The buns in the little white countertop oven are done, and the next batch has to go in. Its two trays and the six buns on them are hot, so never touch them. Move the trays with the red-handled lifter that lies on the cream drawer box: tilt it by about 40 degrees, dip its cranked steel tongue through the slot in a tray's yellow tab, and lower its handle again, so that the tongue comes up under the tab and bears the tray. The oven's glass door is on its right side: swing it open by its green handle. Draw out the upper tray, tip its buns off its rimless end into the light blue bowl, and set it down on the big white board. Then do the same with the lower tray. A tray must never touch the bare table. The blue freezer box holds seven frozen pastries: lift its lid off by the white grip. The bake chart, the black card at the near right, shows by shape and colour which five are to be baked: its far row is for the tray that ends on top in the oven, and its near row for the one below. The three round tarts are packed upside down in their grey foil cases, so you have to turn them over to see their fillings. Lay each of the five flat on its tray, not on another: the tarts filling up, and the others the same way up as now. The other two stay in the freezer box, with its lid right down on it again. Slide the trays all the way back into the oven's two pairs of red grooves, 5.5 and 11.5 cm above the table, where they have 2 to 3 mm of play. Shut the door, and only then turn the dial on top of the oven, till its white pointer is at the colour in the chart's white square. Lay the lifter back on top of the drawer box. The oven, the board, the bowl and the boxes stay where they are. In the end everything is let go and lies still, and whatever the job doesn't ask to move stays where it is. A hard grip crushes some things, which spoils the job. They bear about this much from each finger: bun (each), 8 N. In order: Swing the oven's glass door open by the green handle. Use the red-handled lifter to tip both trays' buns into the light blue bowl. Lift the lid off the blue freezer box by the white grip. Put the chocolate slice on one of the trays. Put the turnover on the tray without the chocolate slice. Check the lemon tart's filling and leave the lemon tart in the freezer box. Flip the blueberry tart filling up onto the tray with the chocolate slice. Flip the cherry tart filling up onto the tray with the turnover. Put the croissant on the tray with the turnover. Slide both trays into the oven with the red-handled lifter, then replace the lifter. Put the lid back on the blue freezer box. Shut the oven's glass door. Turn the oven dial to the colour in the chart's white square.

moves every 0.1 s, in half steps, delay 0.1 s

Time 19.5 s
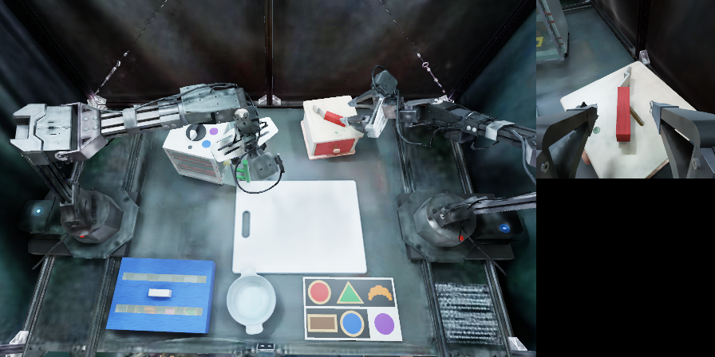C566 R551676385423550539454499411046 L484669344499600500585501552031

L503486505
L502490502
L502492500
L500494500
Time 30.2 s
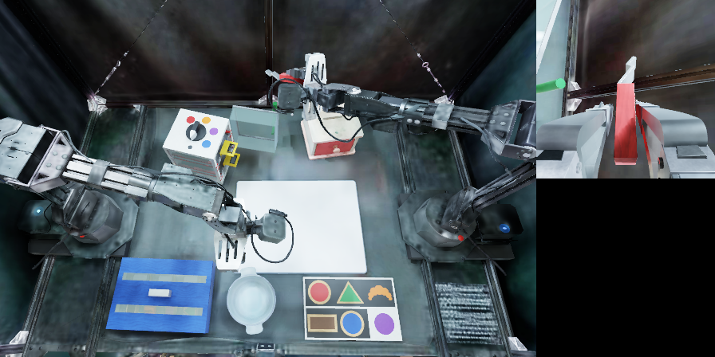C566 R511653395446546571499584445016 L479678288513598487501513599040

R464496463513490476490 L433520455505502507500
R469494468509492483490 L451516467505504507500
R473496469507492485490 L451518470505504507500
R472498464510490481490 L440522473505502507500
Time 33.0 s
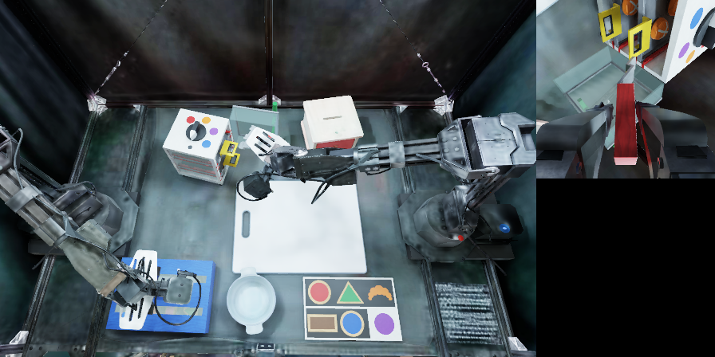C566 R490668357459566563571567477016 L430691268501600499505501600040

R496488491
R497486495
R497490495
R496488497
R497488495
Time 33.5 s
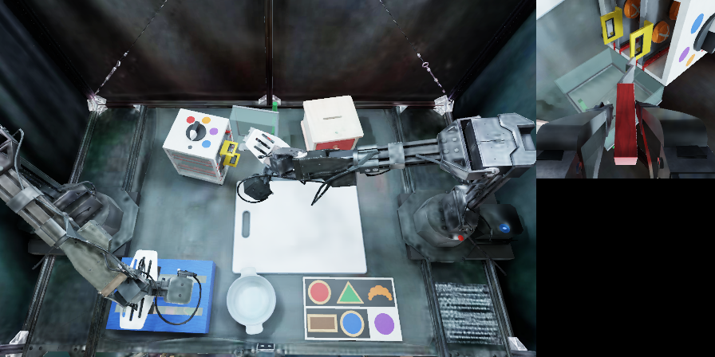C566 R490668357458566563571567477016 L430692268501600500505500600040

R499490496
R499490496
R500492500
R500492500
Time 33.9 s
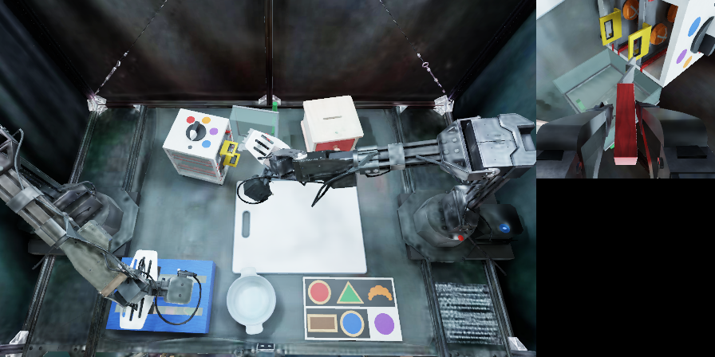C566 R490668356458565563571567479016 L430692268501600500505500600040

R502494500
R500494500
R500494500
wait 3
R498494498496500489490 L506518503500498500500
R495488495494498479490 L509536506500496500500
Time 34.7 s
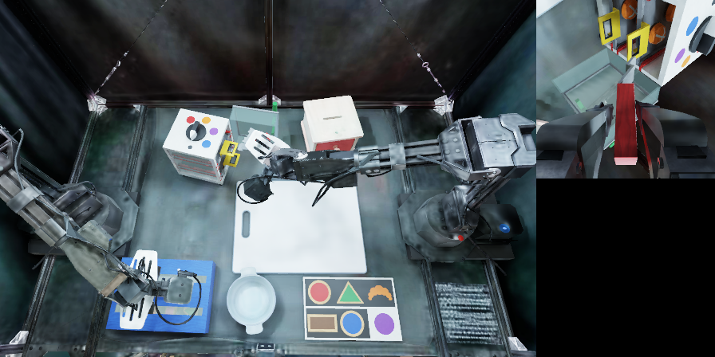C566 R490666356458565563572566480016 L430692268501600500505500600040

R491488492490498468490 L509540506
R490498490487498459490 L507534505
R490502490487500463490 L505528505
R491506492488500467490 L504526503
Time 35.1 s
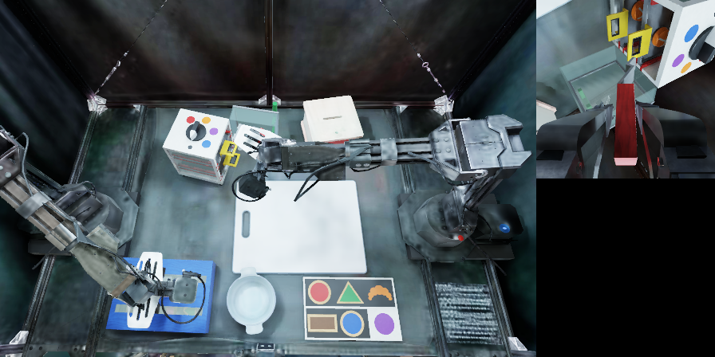C566 R488662354471576558585549479016 L431699268501600500504500600040

R484516507493502480490 L502526502
R480526521496506489490 L502524502
R480530529499508496490 L500516502
R483532536500508498490 L498506498
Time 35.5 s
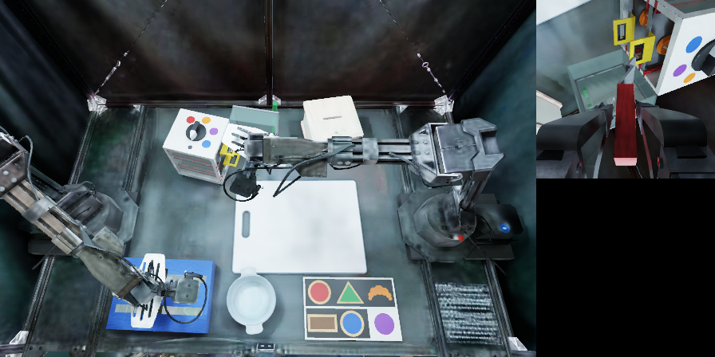C566 R485663355477579557588542477016 L431703268501600500504500600040

R489526526
R493518515
R497514507
R499512508
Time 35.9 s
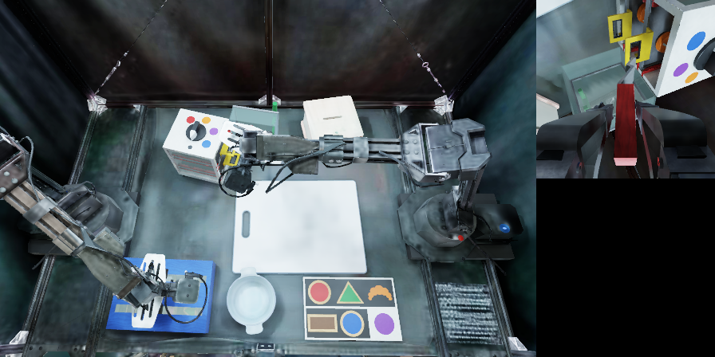C566 R484664357478579557588542476016 L431703268501600500503500600040

R499514508 L498502500500502500460
R499512506 L498502500500502500460
R500510508 L500500498500502500475
R499508504 L500500500500502500486
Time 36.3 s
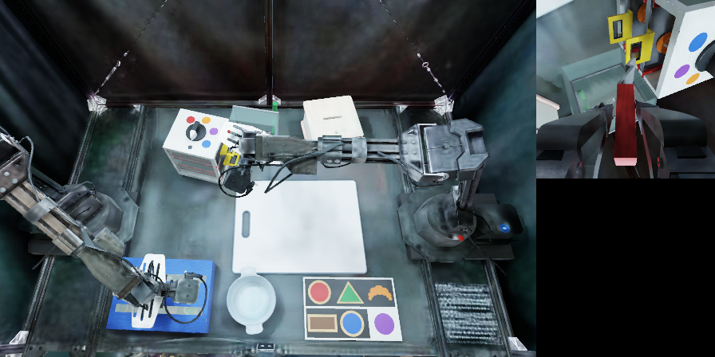C566 R483666358479579557588541476016 L431703268501600500503500600016

R501504504 L500500500500502500486
L500500500500502500486
hold
hold
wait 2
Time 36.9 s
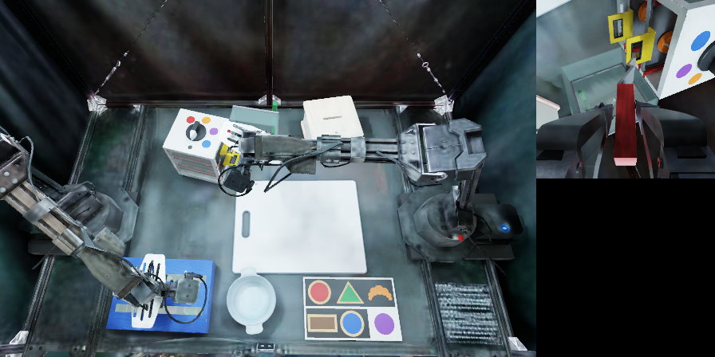C566 R483666358479579557588541475016 L431703268501600500504500600016

hold
hold
L500480500
L500464500
L502462498
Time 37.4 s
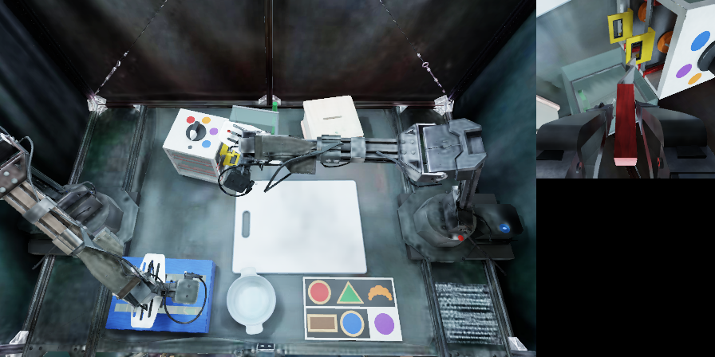C566 R483666358479579557588542475016 L430702269500600501505499600016

L507460495
L510460492
L510460492
L510462492
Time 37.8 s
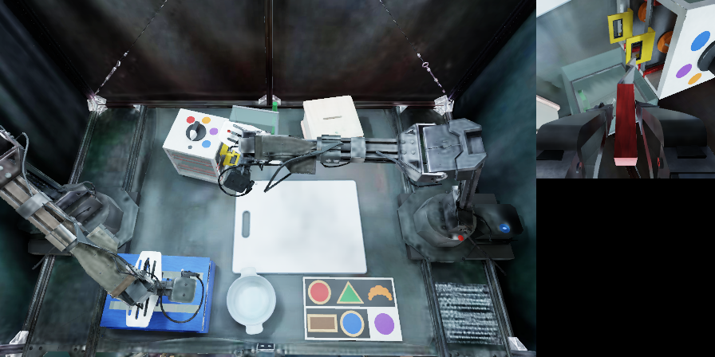C566 R483666358479579557587542475016 L429697269499600501505499600016

L510466492
L510468492
L510470492497498495490
L510470492
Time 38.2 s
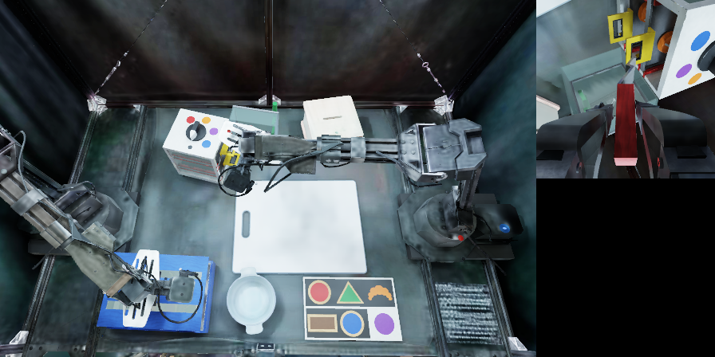C566 R483666358479579557587542475016 L429694269499600502505498600016

L510474492494498497490
L510480492494498497490
L509484494496496497490
L511486494497496495490
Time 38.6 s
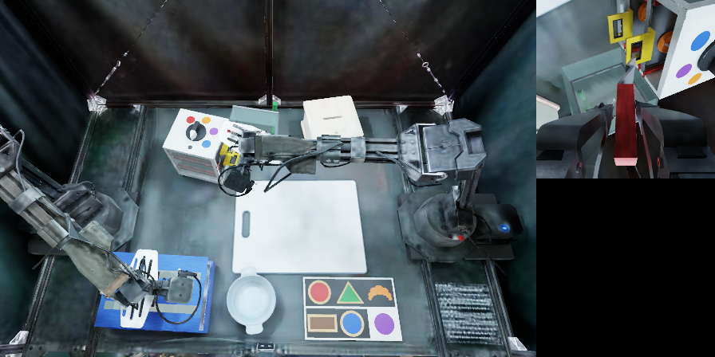C566 R483666358479579557587542475016 L429693269499600501506499600016

L512486492497496495490
L511486494497496495490
L507488495496496497490
L504492499
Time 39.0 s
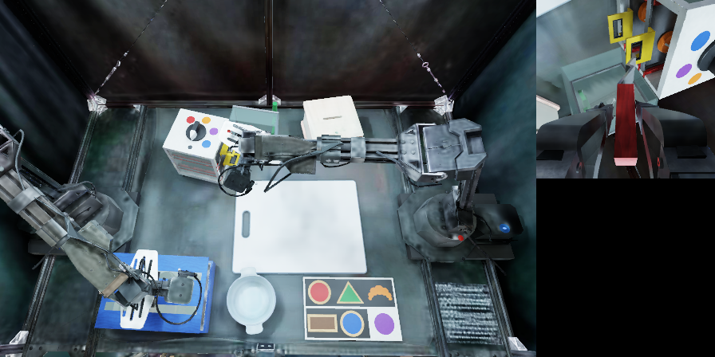C566 R483666358479579557587542475016 L430691268500600500505500600016

L504496499
hold
hold
hold
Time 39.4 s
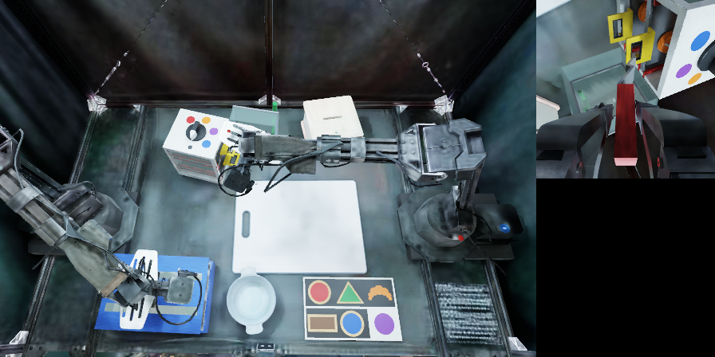C566 R483666358479579557587542475016 L431691268501600500505500600016

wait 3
R498504500
R496506501
R494510501
R492510500
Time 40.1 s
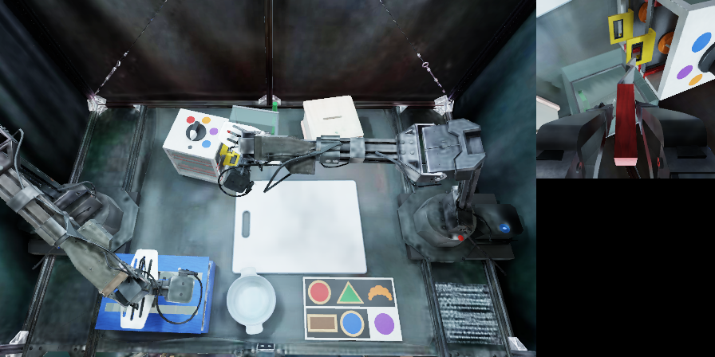C566 R483667358479579557588541475016 L431690268501600500504500600016

R496506501
R496500501
hold
hold
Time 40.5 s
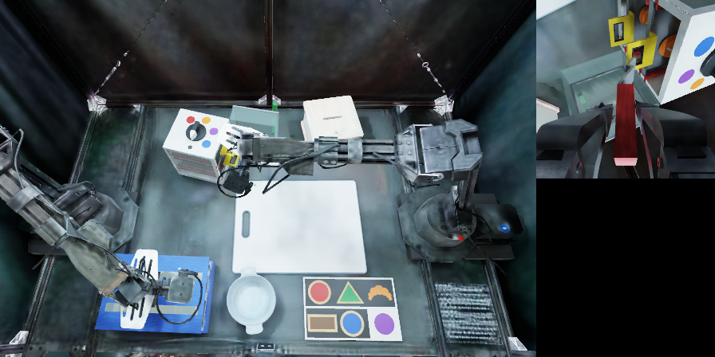C566 R483668358479579557588541475016 L431690268501600500504500600016

hold
R498496502
hold
hold
R498496502
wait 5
R496506501
R493512503
R487518504
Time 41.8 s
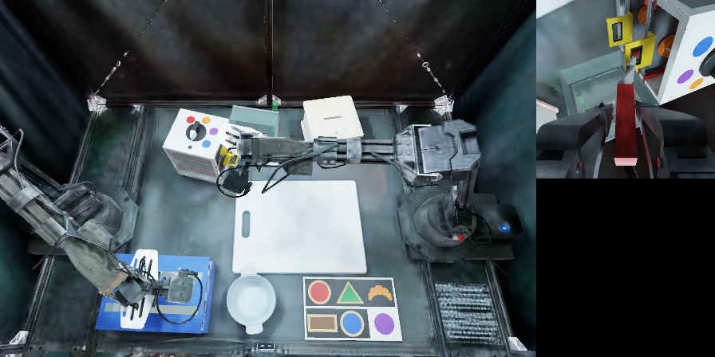C566 R482669359479579557588541475016 L431690268501600500504500600016

R485518503
R483518505
R481516505498498500490
R483514505
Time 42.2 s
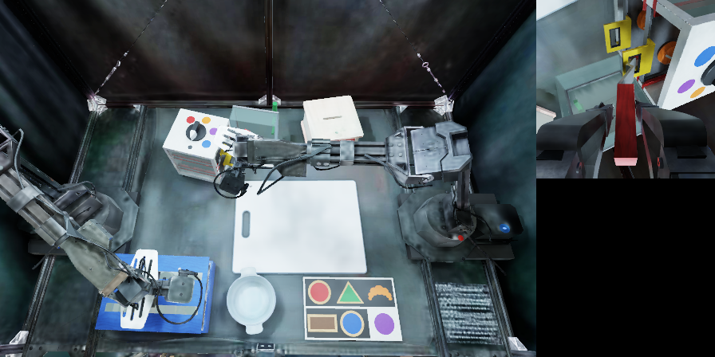C566 R479672359479579557588541475016 L431690268501600500504500600016

R487512504500500502490
R493502495
R499490486500498502490
R503490482501498506490
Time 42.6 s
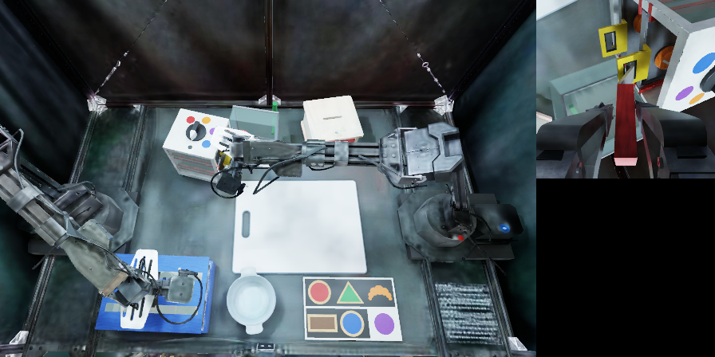C566 R478673360479579557588541475016 L431690268501600500504500600016

R505492485504498513490
R507494483505496517490
R507492483505496519490
R509494485504496521490
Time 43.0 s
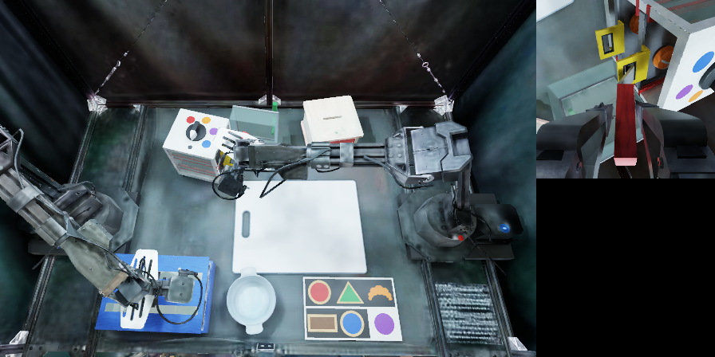C566 R478674360473576559584549476016 L431690268501600500504500600016

R509496485506496521490
R509496485506496521490
R509498485506496521490
R509498485506496521490
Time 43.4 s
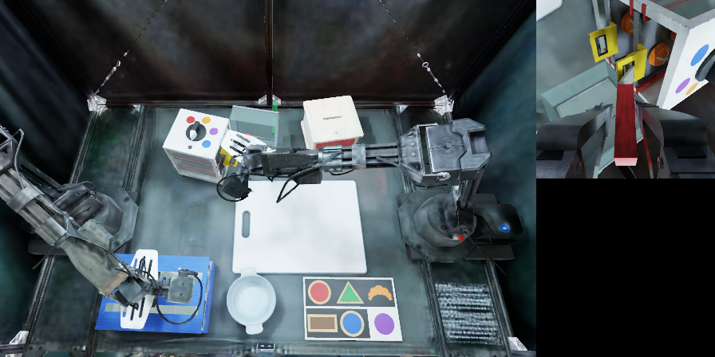C566 R479675359463569562576561477016 L431690268501600500504500600016

R511500486506494521490
R511500486508494524490
R509502485508496524490
R509500485508496522490 L503508529
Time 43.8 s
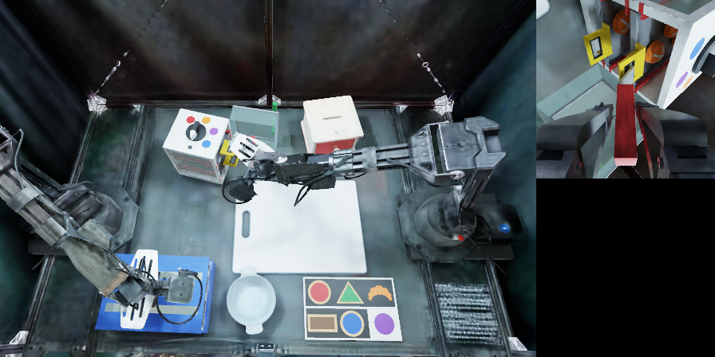C566 R481676359453560565565573480016 L431691268501600500505500600016

R508500487507494520490 L503518558502500502490
R508498487505494515490 L502518564
R508498489506496513490 L504516568
R508500487505498515490 L504516574502498500490
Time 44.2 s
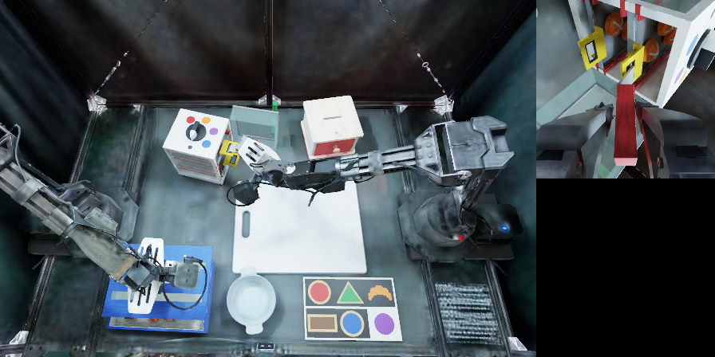C566 R481677359447552566557580483016 L432693279500600500504500600016

R508500487505498515490 L506514576
R508508487506496511490 L508516579
R508514489504496509490 L508516579
R510522490505498507490 L506516576
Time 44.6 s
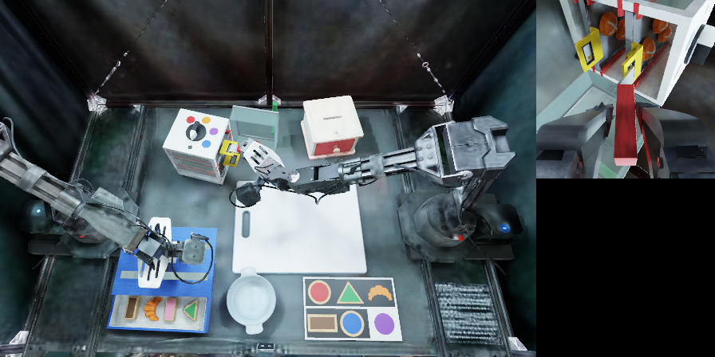C566 R482678359443547568551585485016 L435695291500600501503499600016

R519510487 L506520578499498504490
R525502484502498502490 L504524578
R531490485501498504490 L504524576501496506490
R540490483 L504526576501496504490
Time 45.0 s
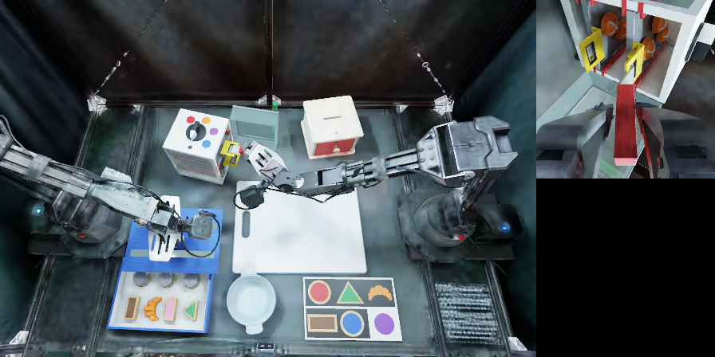C566 R484678358441544568548587486016 L437698305499600500502500600016

R548496481 L502526576
R542498481502498502490 L501522561
R553500479 L497534546
R568500476501498504490 L497544536
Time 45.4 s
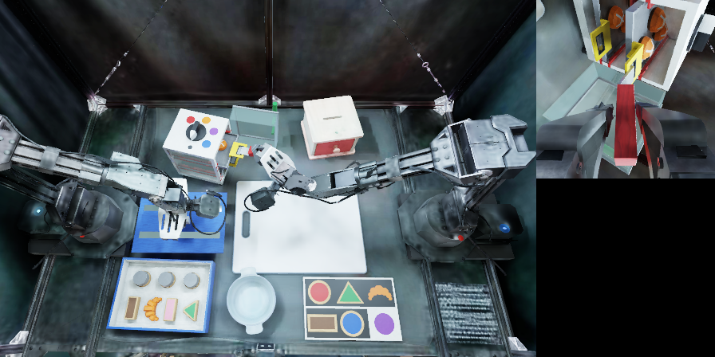C566 R491678356440543568547587487016 L439701316499600501501499600016

R582500475 L496556524498500502490
R587500471 L492560513
R582500475 L489554502
R574502475 L488544498
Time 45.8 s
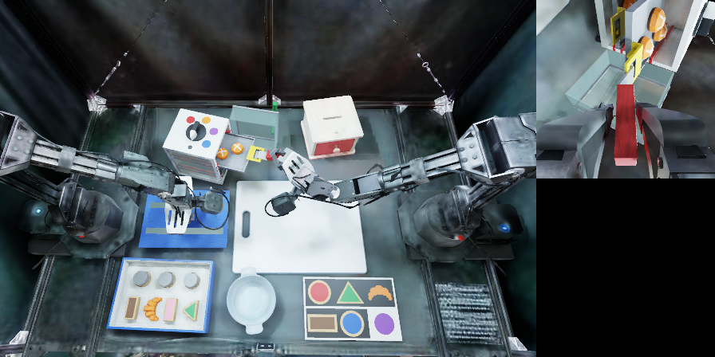C566 R504678352439542567546588487015 L439710319499600500501500600016

R561500481 L490534498
R546502484 L488526498
R539504489 L492514499
R536504491 L496508497
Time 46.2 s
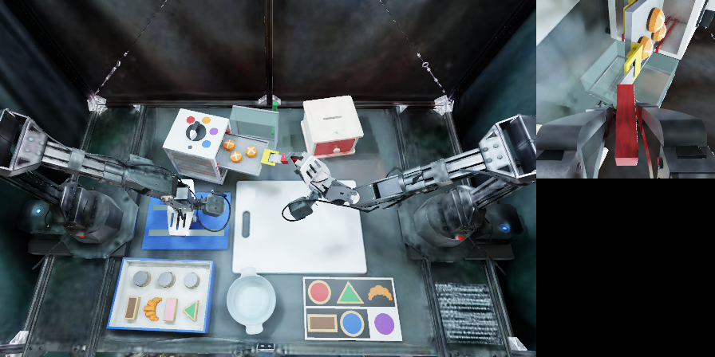C566 R512678350439542567546588487015 L440713319499600500501500600016

R534506492500502500490 L499506496500500500490
R530506493 L501504494
R528508493 L501502494
R528510493 L503502494500500498490
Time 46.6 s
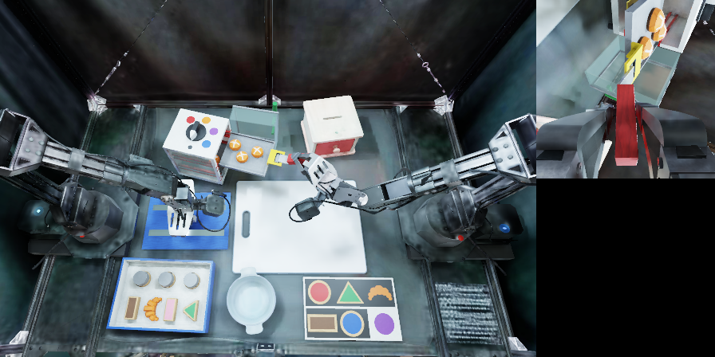C566 R515677349439541568545588487015 L440713319499600500501500600016

R528510493 L507500495
R525510495 L507498493
R521510496 L505500495
R515512497 L505500495
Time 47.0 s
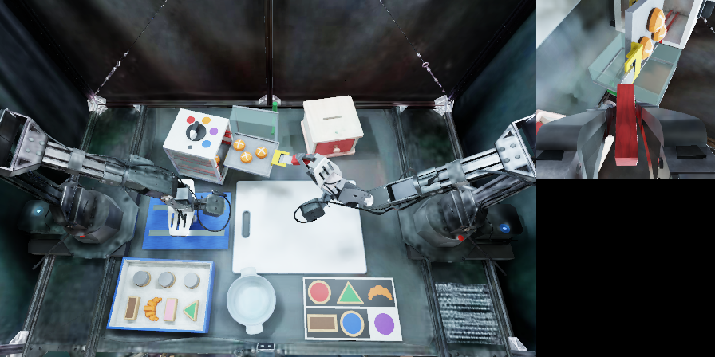C566 R518677349439541568545588487016 L440713319500600500500500600016

R513512496 L507500495
R511510496 L503500494
R511510496 L503500494
R511510496 L503500496
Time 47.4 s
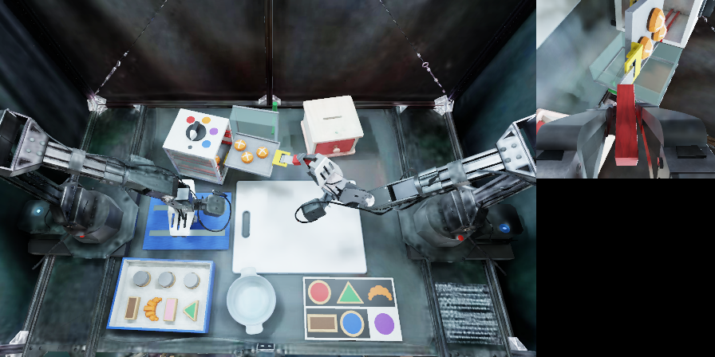C566 R519677349439541568545588487016 L440713319500600500501500600016

R507506495 L503500496
R504504499
hold
hold
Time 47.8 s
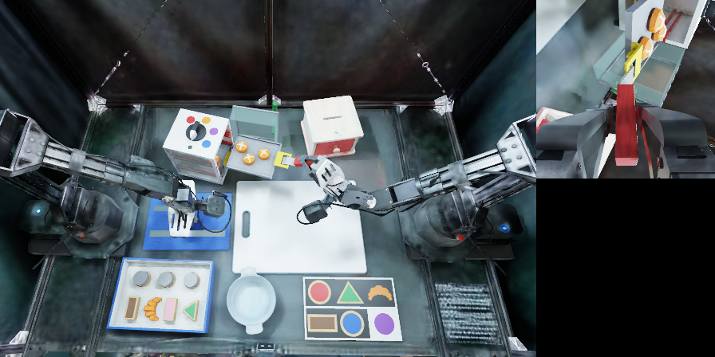C566 R519678348440542568546588487016 L440713319500600500501500600016

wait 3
L500500498500500498526
L500500500500500498526
L500498500500502498520
hold
L494500501
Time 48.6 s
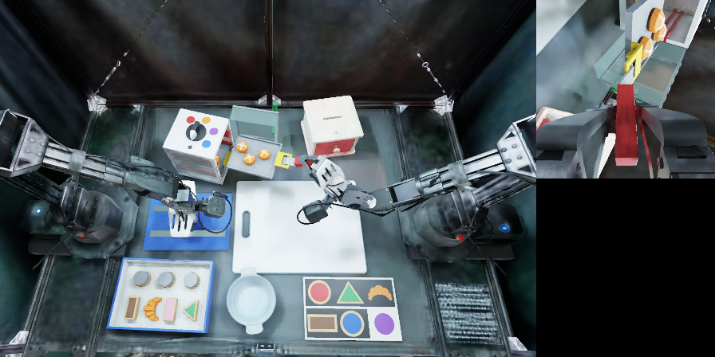C566 R519678348440542568546588487016 L441713318501600500501500600040

L496500501
L494502501
L494502501
L494502501
R509504471500496500490 L496472501
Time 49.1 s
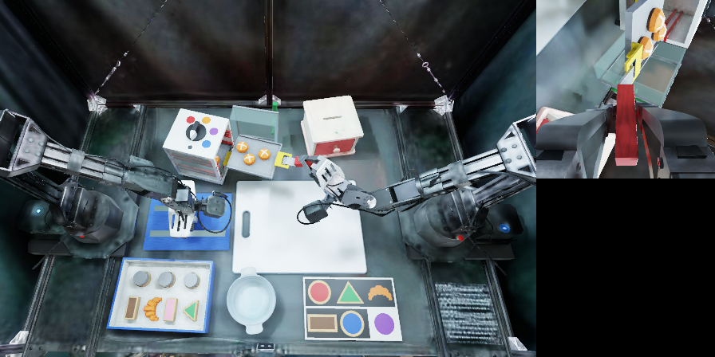C566 R519678348440542568546588487016 L441713318501600500501500600040

R520508445500490498490 L498440500
R517506444500488500490 L502442498
R519506441500488500490 L509454483498492498493
R526510438500488498490 L508462467498482498493
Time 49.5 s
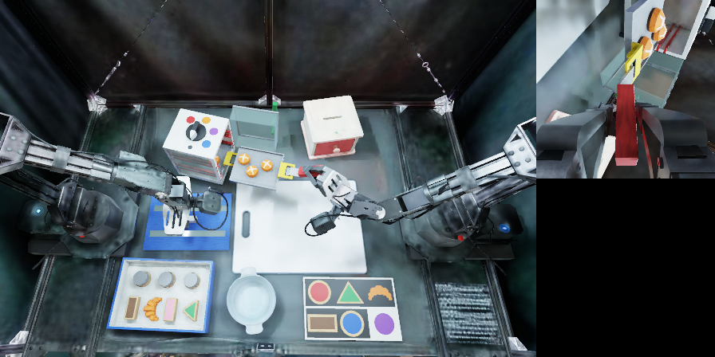C566 R523679338435542564547588490016 L439705317500600500498500600036

R528510424500484498490 L510462457500478498500
R518508446500488498490 L510474469500486498500
R520508449500488498490 L509484465500484498500
R523510443500488498490 L506492458498476498500
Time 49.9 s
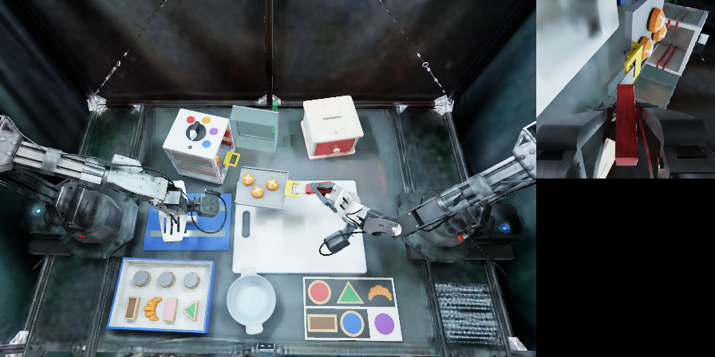C566 R526680329431542559548587493016 L439701312499600501487499599034

R525512423500484498490 L504492446499474496500
R518508446500488498490 L507492463499484496500
R518510448500488498490 L505494462501482496500
R521512441500488498490 L500494457500476498500
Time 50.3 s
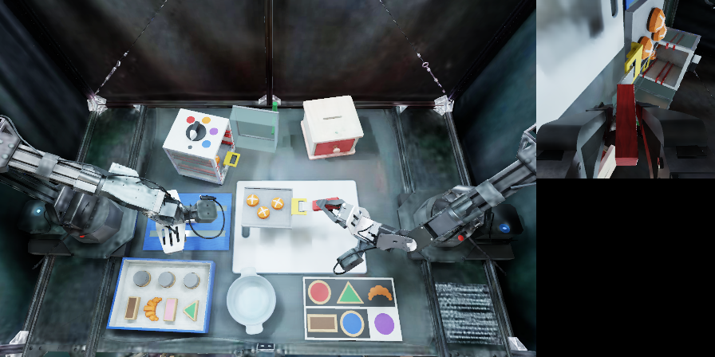C566 R530682318427543553549587497016 L438701305500600500473499596033

R525514423500484498490 L496494446498474498500
R516510446500488498490 L501494462498484498500
R516514448503488496490 L501494464500482498500
R519516441503488496490 L498494457500476498500
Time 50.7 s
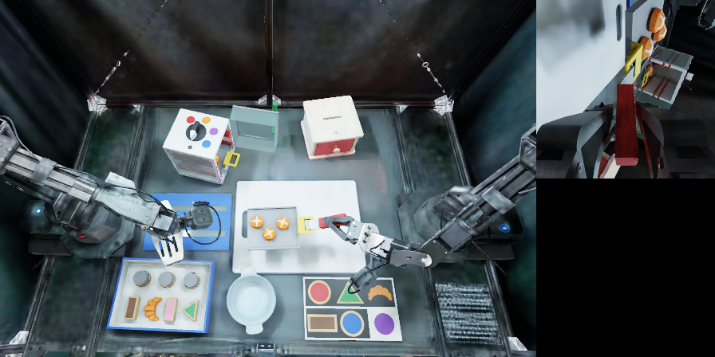C566 R533682307423543547549587501016 L436701298500600501460499592033

R523518421503484496490 L491496448500474498500
R515512444503488496490 L499494463498484498500
R511508443500488498490 L498494465498484498500
R509508432500488498490 L495494460498476498500
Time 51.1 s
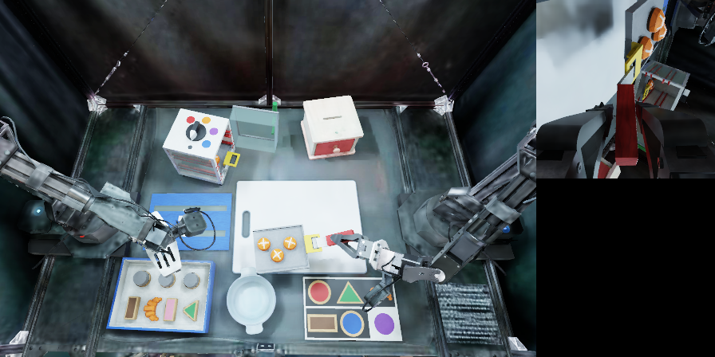C566 R537685297420544541551586506016 L433701291500600501448499585033

R514510413500482498490 L488494447498474498500
R508506436500488500490 L493494462500484498500
R505498442501488492490 L488494455500478498500
R502490435503488486490 L480494445500466498500
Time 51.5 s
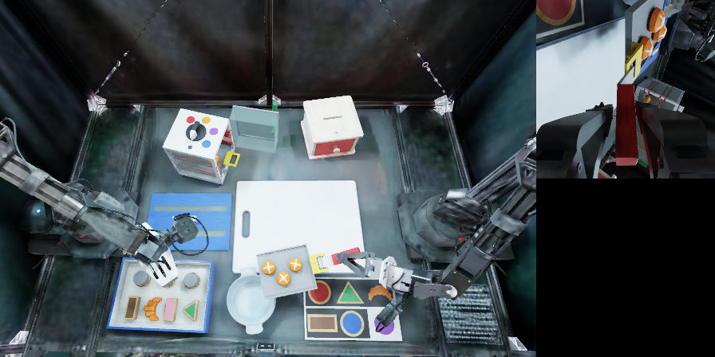C566 R539686286418546534552585510016 L430701284500600501435499576033

R495478442504490478490 L468494431498460498500
R487466461505494474490 L462494430498460498500
R481462482503500474490 L458494433498458498500
R478462490500504478490 L455496437500458500500
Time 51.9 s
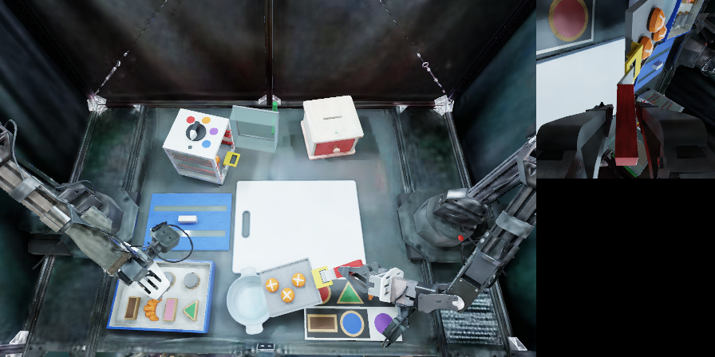C566 R538682279424556532564575518016 L423700273500600500417500555033

R477466492499504482490 L452496442500460500500
R479470490499502486490 L449498446500460500500
R479470492500502488490 L445498447500458500500
R481470492500502488490 L442496451500458500500
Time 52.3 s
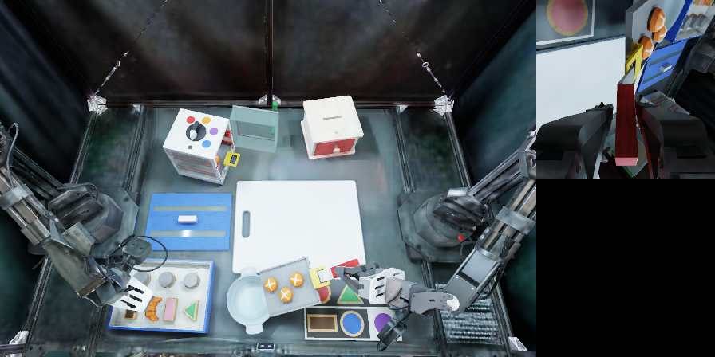C566 R536678278431564534572567519016 L413700263500600500405500530033

R479472490500500488490 L445496457500462500500
R481476490500500490490 L449498466500468500500
R483478493500500492490 L458498472500474500500
R481478492500500490490 L477496481500486500500
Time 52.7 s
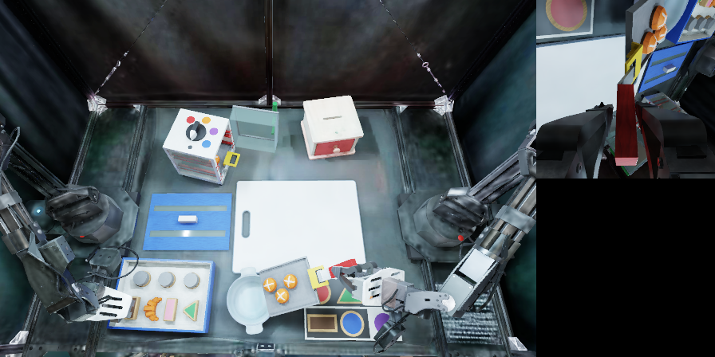C566 R534674278436568535577561519016 L404700257500600500400500508033

R479476490500500488490 L492498490500494500500
R478478490502500488490 L501498494
R479482492502502490490 L501498496
R481484492501502492490 L501498496
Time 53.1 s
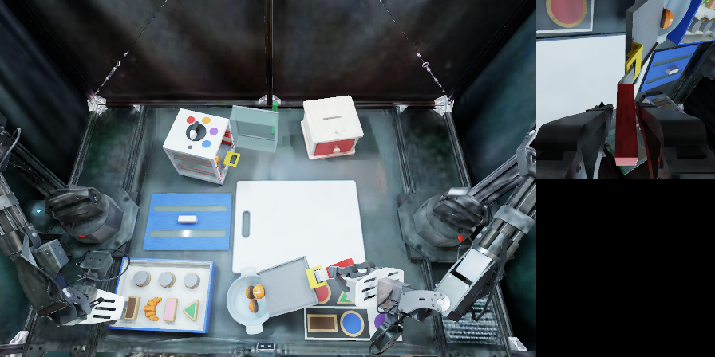C566 R532671277441572537581555520016 L402700257500600500400500506033

R481484492500500492490 L501498496
R479484490501498492490 L503498494
R481486492502500490490 L503500496
R483490493501500494490
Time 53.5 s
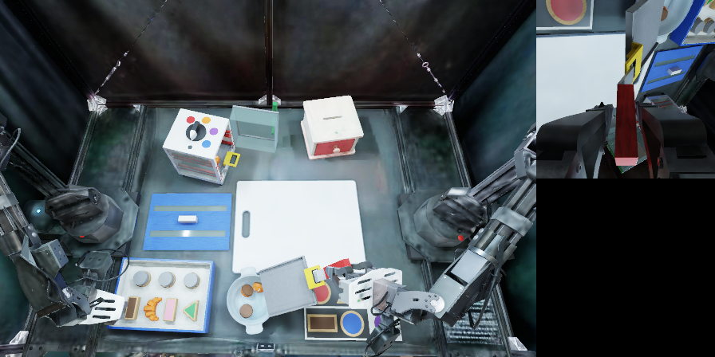C566 R530669277446575538584551520016 L403699256500600500400500506033

R487494494
R489496494
R489496494
R491496494
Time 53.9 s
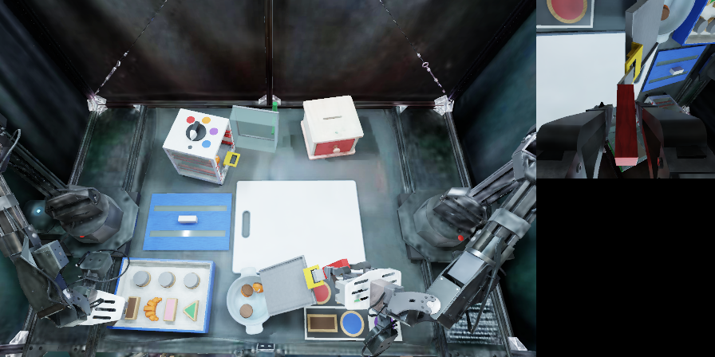C566 R530668277447576538585549520016 L403700256500600500400500506033

R491494494
R493496495
R494500497
hold
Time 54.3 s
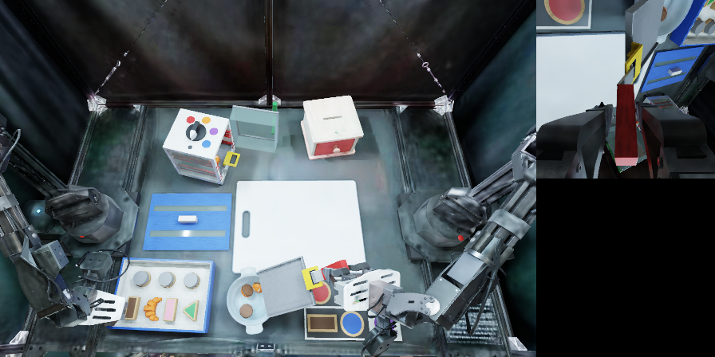C566 R529668276447576538584550520016 L403699256500600500400500506033

hold
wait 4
R518508503496498511490 L522514512
R537516507494498523490 L544530526502500500500
R540516505494496519490 L542530526
